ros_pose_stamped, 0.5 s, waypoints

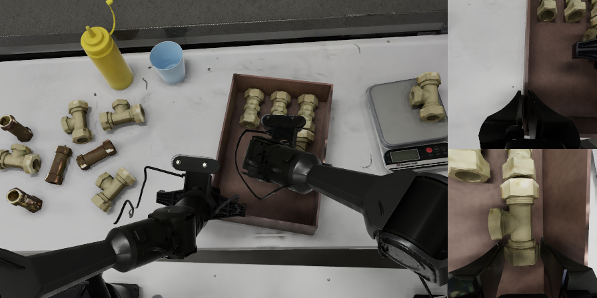R 269 -53 32, 21 -29 -93, -15 -95 26, 46. L 206 118 74, 49 -7 -87, -15 -99 0, 4. Camera 4 1 845, 35 11 -93, 4 -99 -11
right_pose: {position: {x: 0.2691, y: -0.0528, z: 0.0316}, orientation: {x: 0.981, y: -0.059, z: 0.118, w: 0.140}}
right_gripper: {position: 0.0465}
left_pose: {position: {x: 0.2065, y: 0.1177, z: 0.0739}, orientation: {x: 0.964, y: -0.074, z: 0.256, w: 0.019}}
left_gripper: {position: 0.0039}

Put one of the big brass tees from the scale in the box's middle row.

right_pose: {position: {x: 0.2691, y: -0.0536, z: 0.0316}, orientation: {x: 0.981, y: -0.059, z: 0.117, w: 0.140}}
right_gripper: {position: 0.0615}
left_gripper: {position: 0.0000}
